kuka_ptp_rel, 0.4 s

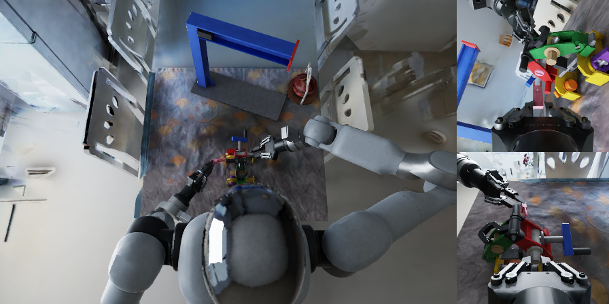R joints 7 32 -74 110 44 -16 -35, 346 -46 110, -2 69 -72, 100 2 -1, 17. L joints -62 67 153 -115 67 -22 -15, 309 104 103, 81 -58 -11, -27 -19 -94, 18. Camera -8 28 1217, 31 1 -95, 2 -100 -1

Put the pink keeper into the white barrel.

R: GRIP(0.0)
L: PTP_REL {A1 -5.42, A2 0.46, A3 -0.35, A4 4.75, A5 11.59, A6 -3.59, A7 -7.25}
L: GRIP(0.0)
